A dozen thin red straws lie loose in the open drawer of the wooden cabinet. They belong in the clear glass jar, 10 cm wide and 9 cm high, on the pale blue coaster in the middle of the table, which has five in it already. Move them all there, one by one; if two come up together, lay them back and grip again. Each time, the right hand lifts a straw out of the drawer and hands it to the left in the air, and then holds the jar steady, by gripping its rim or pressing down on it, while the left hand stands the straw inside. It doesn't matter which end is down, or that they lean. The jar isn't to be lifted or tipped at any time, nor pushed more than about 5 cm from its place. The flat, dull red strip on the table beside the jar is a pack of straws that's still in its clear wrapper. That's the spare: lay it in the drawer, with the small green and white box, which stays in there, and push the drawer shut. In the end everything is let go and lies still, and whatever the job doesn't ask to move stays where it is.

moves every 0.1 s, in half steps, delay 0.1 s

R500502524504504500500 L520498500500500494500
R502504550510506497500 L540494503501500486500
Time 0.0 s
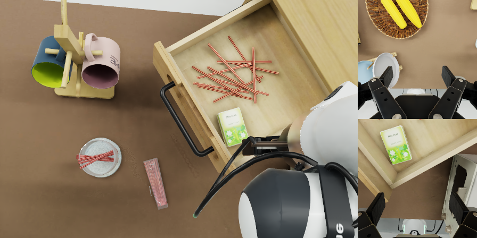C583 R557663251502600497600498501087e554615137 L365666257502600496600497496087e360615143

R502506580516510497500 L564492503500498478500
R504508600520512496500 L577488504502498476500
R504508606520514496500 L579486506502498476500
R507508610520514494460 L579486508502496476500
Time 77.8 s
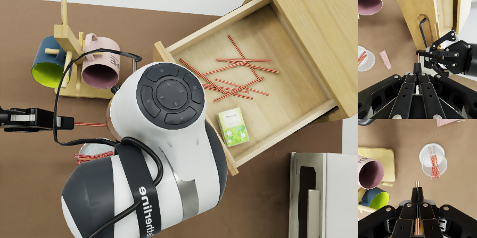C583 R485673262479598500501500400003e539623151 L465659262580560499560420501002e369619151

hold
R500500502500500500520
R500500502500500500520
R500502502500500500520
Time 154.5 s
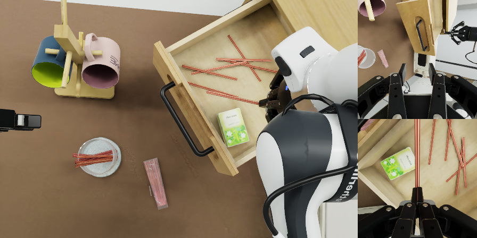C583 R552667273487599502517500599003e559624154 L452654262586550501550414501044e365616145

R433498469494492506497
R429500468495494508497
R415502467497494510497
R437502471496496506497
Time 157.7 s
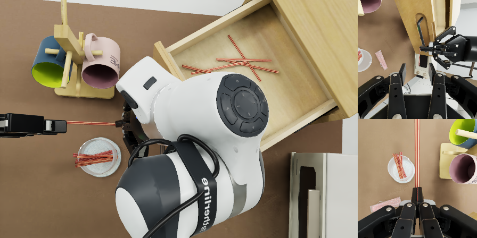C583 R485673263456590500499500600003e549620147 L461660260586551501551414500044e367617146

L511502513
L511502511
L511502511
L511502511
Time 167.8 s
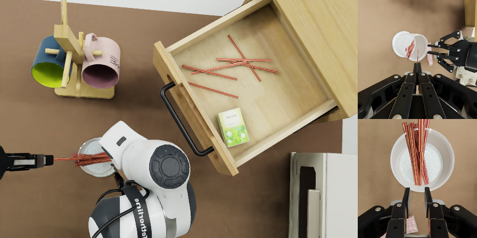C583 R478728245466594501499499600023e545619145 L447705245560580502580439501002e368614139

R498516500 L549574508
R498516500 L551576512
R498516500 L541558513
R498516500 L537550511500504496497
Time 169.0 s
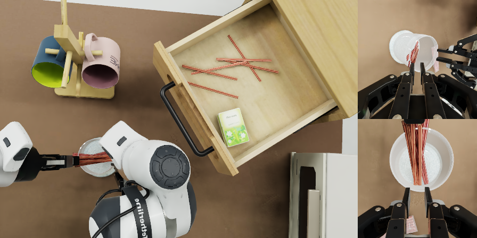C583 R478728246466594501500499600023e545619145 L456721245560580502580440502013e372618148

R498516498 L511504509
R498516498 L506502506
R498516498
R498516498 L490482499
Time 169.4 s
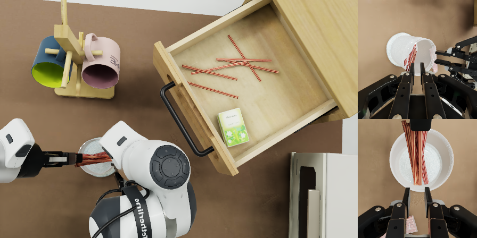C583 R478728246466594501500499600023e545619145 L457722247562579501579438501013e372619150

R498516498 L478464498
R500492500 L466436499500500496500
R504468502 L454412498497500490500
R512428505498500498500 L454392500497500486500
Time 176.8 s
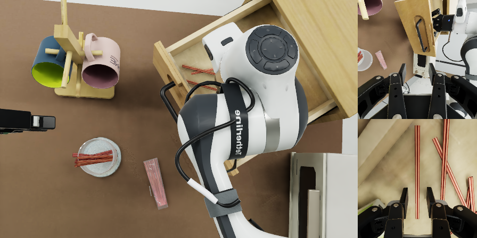C583 R539699285499600501527499596022e554632164 L457657262587550501550413500044e366616146

R502508496496502498484
R502508496496500498485
R502508496
R502508496
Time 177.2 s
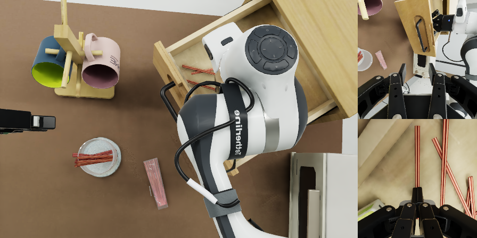C583 R539699285500600501527499596003e553632164 L457657262587550501550413500044e366616146

R502508496
R502508496
R502508496
R502508496
R502508496
R503478492
R505450488
R505422482496498504497
R502398480499496510497
R500390478499492514497
R496386472499488518497
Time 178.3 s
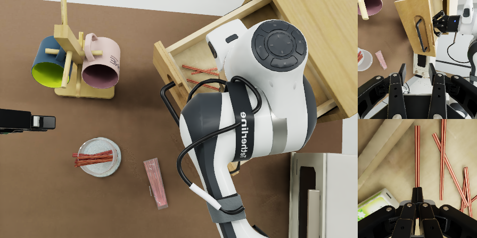C583 R540689283499600500528500596003e554631163 L457657262587550501550413500044e366616146

R493388468498486522497
R489390467498484524497
R488414473498486520497
R470420470500486522497
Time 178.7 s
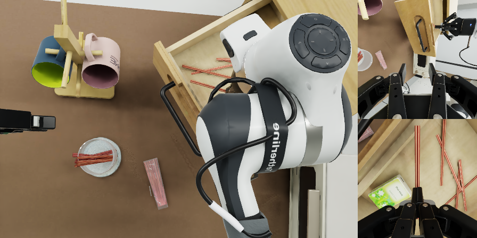C583 R540675279493600500524501597003e554630162 L457657262587550501550413500044e366616146

R451424466500484524497
R437420461500484524497
R449434466500486520497
R439446465500486520497
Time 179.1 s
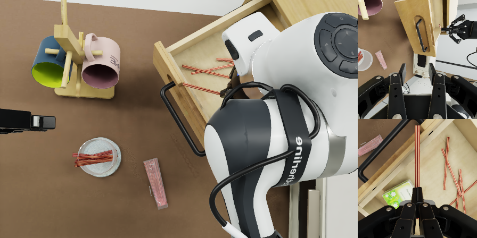C583 R533666276485599501520502598003e554629161 L457657262587550501550413500044e366616146

R427458466500484522497
R413464463500484524497
R429470466500486520497
R427480464501486518497
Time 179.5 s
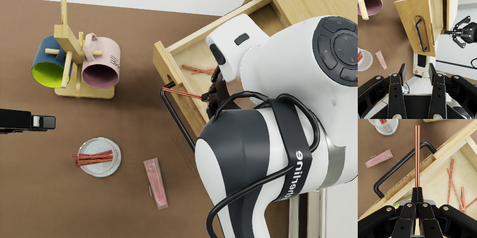C583 R524663274478597500516503599003e553627159 L457657262587550501550413500044e366616146

R421486464502486520497
R407492465504486522497
R425492470505488518497
R425500470505488518497
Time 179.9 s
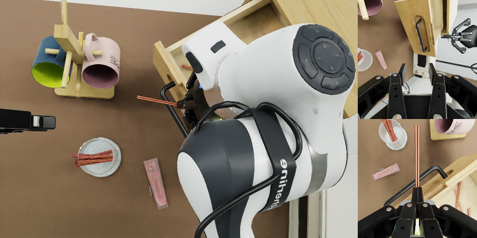C583 R511662270469595499511505599003e552625157 L457657262587550501550413500044e366616146

R421504470505488518497
R413510467508486519497
R430506472507488517497
R431514469507488517497 L512506499
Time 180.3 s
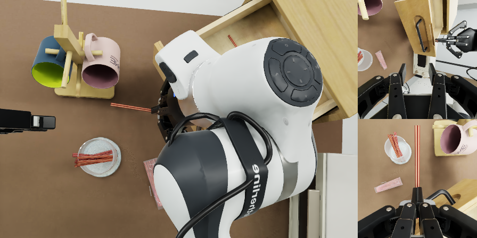C583 R499665268463593498507505600003e551623154 L457657262587550501550413500044e366616146

R434516471507488517497 L520510500
R434518471507488517497 L526514500
R446514474507490515497 L524514502
R454512478507492513497 L526516504
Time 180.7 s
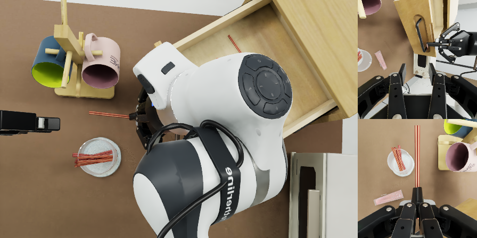C583 R490670265457590498503504600003e550622151 L460658261587550501550413500044e367617146

R462508479507492513497 L529518508
R466504481507492511497 L531518508
R471500482507492511497 L531518510
R477494486507494509497 L525514510
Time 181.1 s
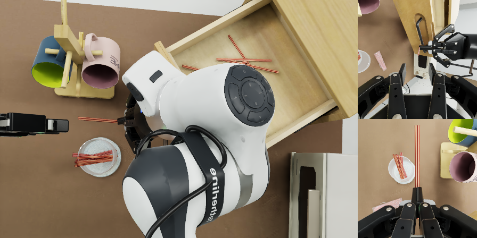C583 R485674264454589498501503600003e550621150 L463660260586550501550414500044e368617147

R485488489507494507497 L521512510
R489484491507496507497 L521510510
R491482491507496507497 L523510510
R491482491507496507497 L527510510
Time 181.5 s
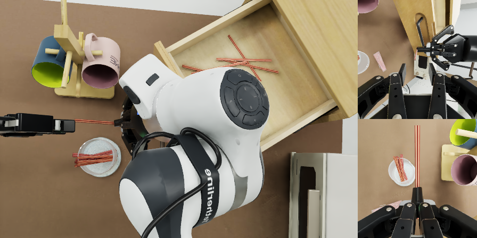C583 R484674263453588498501503600003e549620149 L464662261586551501551414500044e368617148

R493482491506496506497 L525510510
R495484492504496504497 L521508510
R498490494 L515504511
R500494498 L511502511
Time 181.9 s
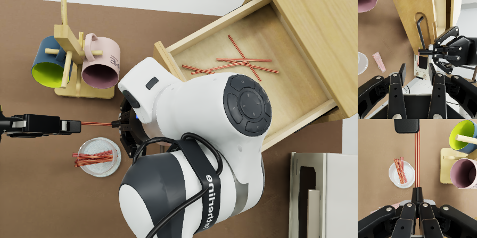C583 R483672262451587499499501600003e550619147 L466663260586551501551414500044e369617148

L509500511
L509500509
L509498509
L507496509
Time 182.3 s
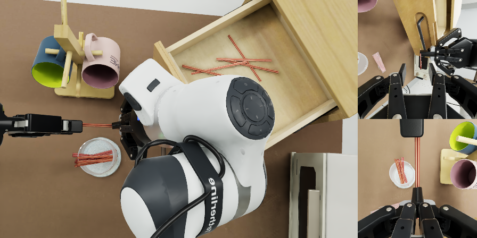C583 R484672262451587499499500600003e550619147 L467664261586551501551414500044e369618149

R496500502 L505496508
R496500502 L500496506
L498496502
L498496500
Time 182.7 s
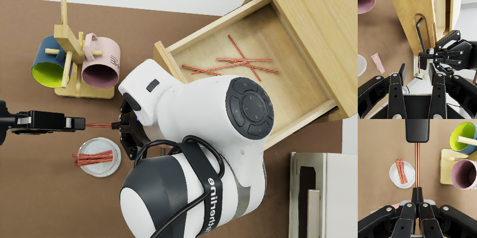C583 R484672262451587499499500600003e550619147 L468663262587550501550413500044e369618150

L498498496
L500498496
L500500496
L500500496
L498500496
L498500496
L498500496
L498500496
L498500496
L498500496
L498500496
L498500496
L498500496
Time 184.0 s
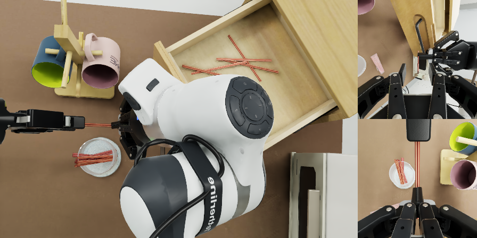C583 R483672262451587499499500600003e550619147 L468663262587550501550413500044e369618150

L498500496
L498500496
hold
hold
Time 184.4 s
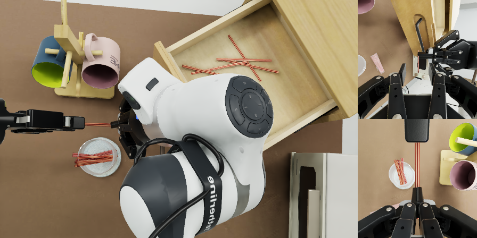C583 R483672262451587499499500600003e550619147 L468663262587550501550413500044e369618150

L500500498500500502460
L500500498500500502460
L500500498500500502460
L500500498500500502472
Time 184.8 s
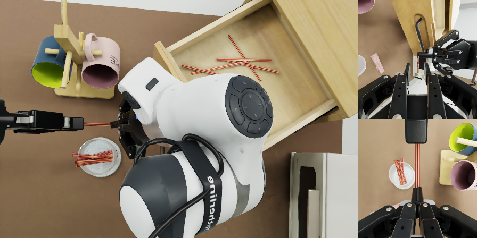C583 R483672262451587499499500600003e550619147 L468663262587549501549413500013e369618150

L500502498500500502486
hold
hold
hold
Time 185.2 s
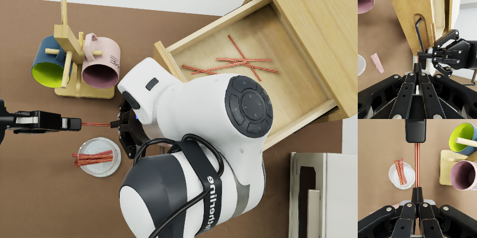C583 R483672262451587499499500600003e550619147 L468663262587550501550413500002e369618150

hold
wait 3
R504502500
R504502500500500500520
R504502500500500500520
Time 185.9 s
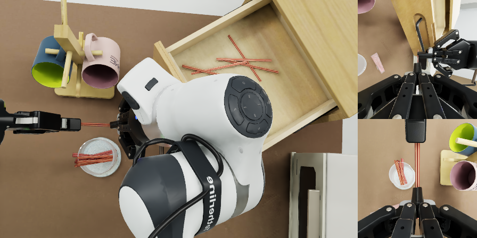C583 R483672262451587499499501600003e550619147 L468663262587550501550413500002e369618150

R504502500500500500520
R504500500500500500508
hold
L498496504
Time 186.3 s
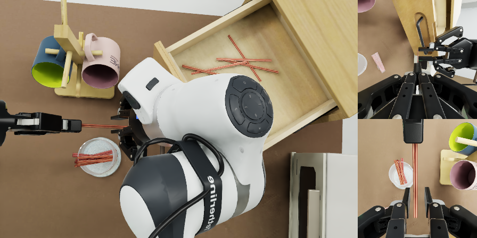C583 R483672263451587499499501600023e550619147 L468663261586551500551414500002e369618150

L498498504
L498498504
L498498504
L500498504
hold
R500514494 L478506500500500504497
R497528490500500498500 L454514500499500510497
R495550484500500496500 L433532491499500516497
R492566481502500494500 L422546480498500520497
R491566483504500494500 L430548473497500518497
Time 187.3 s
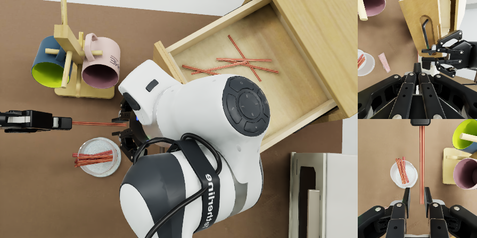C583 R483676261451587497499503600023e550619147 L462666262584555501555416500002e368618149

R488574477507500491500 L441558465498500520497
R488582471507498491500 L449566458498502520497
R489586467509498489500 L454572455500502520497
R491590463509498489500 L460578457500500520497
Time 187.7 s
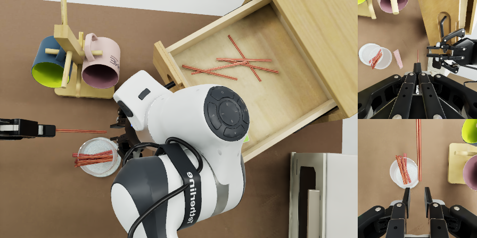C583 R481687259453588496500504600023e549619146 L453674259578563501563422501002e367616145

R491590461509498487500 L465582459502500522497
R493588460507498487500 L471582460504500522497
R491588459507498489500 L477578462504500520497
R491588459507500489500 L483574463506500520497
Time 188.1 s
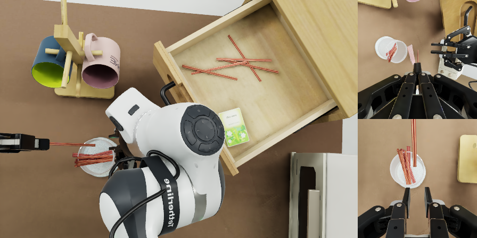C583 R479702254458591496499504600023e548618145 L447687252570571499571430502002e367615142

R491586459509500489500 L487568467505500518497
R495560468509500491500 L492546477505498514497
R496552474507500491500 L495536482505498510497
R500544480507500491500 L495528486505498510497
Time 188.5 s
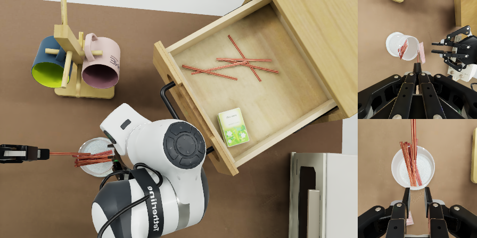C583 R478713250461592496499504600023e547618145 L446695248566576499576434502002e367614140

R499542484507500493500 L497526488505498510497
R497540486507502493500 L499524490505500508497
R495536490508502495500 L501520492504500506497
R496530494506502496500 L502514494504498506497
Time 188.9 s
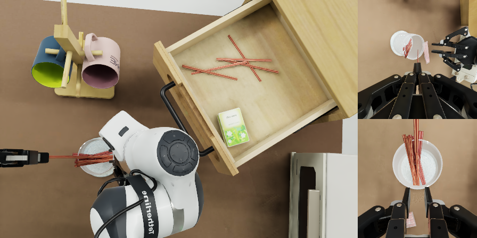C583 R478719247463593497498503600023e546618145 L445699247563578499578437501002e367614138

R496526496506502496500 L502508498
R496526500506502496500 L504504500
R494526502506502496500 L504502500
R494526502506502498500 L506502500
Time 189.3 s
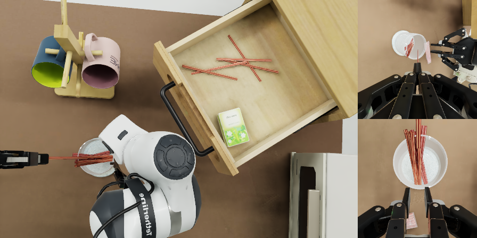C583 R478722246465593497498503600023e546619145 L444699246562578500578438501002e367614138

R492524503 L506504500
R494518502 L506504500
R494514502
R494508504
